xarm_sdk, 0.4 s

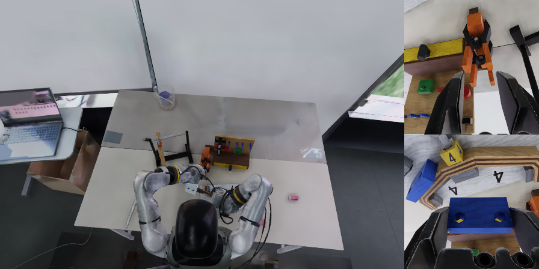R 239 -97 88, 48 -15 -87, 32 95 1, 56. L 312 5 150, 48 -16 -86, 33 94 1, 28. Camera -90 -17 1136, 51 2 -86, 4 -100 0
right.set_servo_cartesian([239.4, -97.3, 88.4, 179.1, 30.1, 161.1])
right.set_gripper_position(583)
left.set_servo_cartesian([311.7, 5.2, 150.2, 179.5, 30.4, 160.6])
left.set_gripper_position(298)

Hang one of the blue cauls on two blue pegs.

right.set_servo_cartesian([265.5, -141.6, 102.1, 179.7, 29.5, 165.1])
right.set_gripper_position(146)
left.set_servo_cartesian([311.8, 5.1, 150.3, 179.6, 30.4, 160.7])
left.set_gripper_position(294)
